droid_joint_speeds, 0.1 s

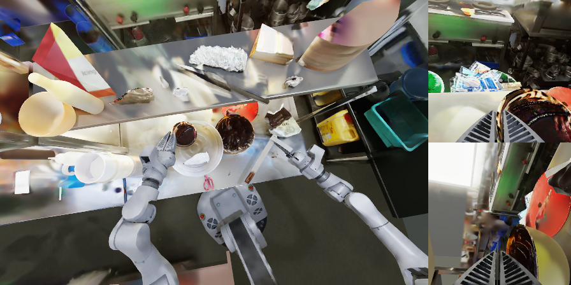R joints -111 -47 28 -111 126 -15 19, 439 -390 212, 94 28 -20, -15 -20 -97, 2. L joints 22 16 13 -105 -36 73 -2, 695 25 266, 67 -49 -56, -49 -86 17, 8. Camera 483 -86 920, 12 -6 -99, -50 -87 -1

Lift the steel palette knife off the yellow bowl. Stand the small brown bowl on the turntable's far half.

[0.02, -0.17, 0.05, 0.18, 0.11, -0.26, 0.03, 1.00, 0.01, -0.05, 0.05, 0.01, 0.01, -0.01, 0.04, 0.98]
